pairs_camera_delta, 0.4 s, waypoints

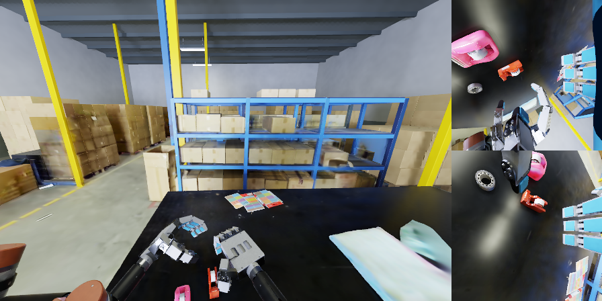R 1 444 539, -1 95 32, -10 32 -94, 100, tips -101 -46 146, -136 -164 144, -110 -184 140, -80 -199 138. L -118 376 564, 74 66 11, -7 -9 99, 104, tips -104 46 144, -133 169 142, -105 187 141, -73 197 139. Base. Head 0 15. Camera 686, 0 -96 -26

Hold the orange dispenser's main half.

R: position x=+0 y=+0 z=+0 grip=+2 thumb thumb_x=+0 thumb_y=+1 thumb_z=+0 index index_x=+0 index_y=+0 index_z=+0 ring ring_x=+0 ring_y=+0 ring_z=+0 | L: rotation rx=+0.1 ry=+0.0 rz=+0.0 grip=+2 thumb thumb_x=+0 thumb_y=+0 thumb_z=+0 index index_x=+0 index_y=+0 index_z=+0 middle middle_x=+0 middle_y=+0 middle_z=+0 ring ring_x=+0 ring_y=+0 ring_z=+0 | base forward=+18 left=+2 turn_left=-0.1
